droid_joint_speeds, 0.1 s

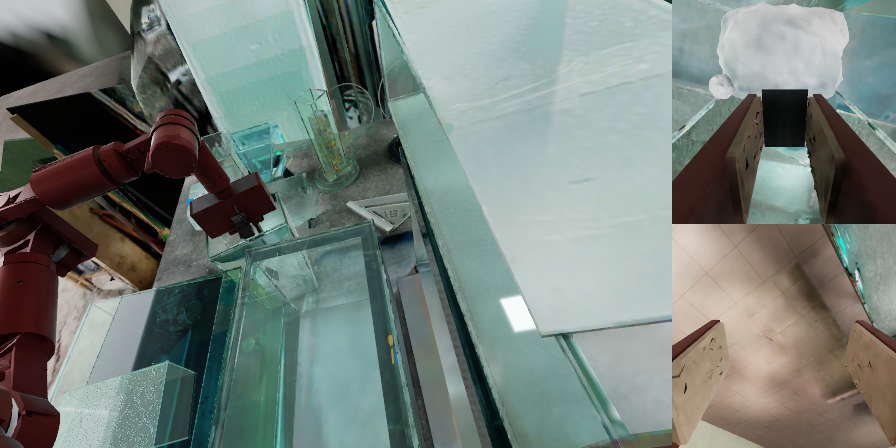R joints 96 64 -25 -102 140 102 -28, 349 -348 487, 5 -22 -97, 100 0 6, 54. L joints -28 26 1 -106 -90 89 87, 519 525 185, -1 0 -100, -78 62 0, 18. Base. Head 34 54. Camera 311 36 678, 45 50 -74, 50 -83 -26

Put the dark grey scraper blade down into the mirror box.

[0.00, 0.00, 0.00, 0.00, 0.00, 0.00, 0.00, 0.28, 0.13, 0.00, 0.05, 0.01, 0.10, -0.15, 0.01, 1.00, 0.000, 0.000, 0.00, 0.00, 0.00]
